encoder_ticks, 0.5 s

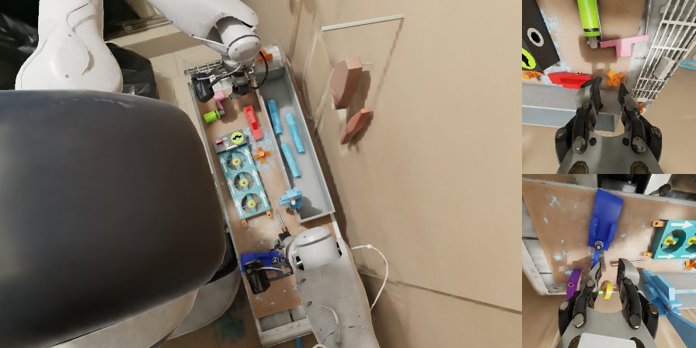R joints 25 -76 -55 -105 -102 -32 -23, 264 -84 72, -23 9 -97, -12 99 12, 27. L joints 43 -12 -18 -109 175 -32 57, 263 367 60, -8 -7 -99, -11 99 -6, 26. Camera 216 -62 1056, 5 18 -98, 97 -25 0
2328,1180,1425,849,888,1686,1791,27,2538,1912,1848,803,4042,1685,2694,26

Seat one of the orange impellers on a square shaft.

2295,1213,1428,912,1040,1580,1848,27,2227,1897,2183,809,4034,1698,2670,27
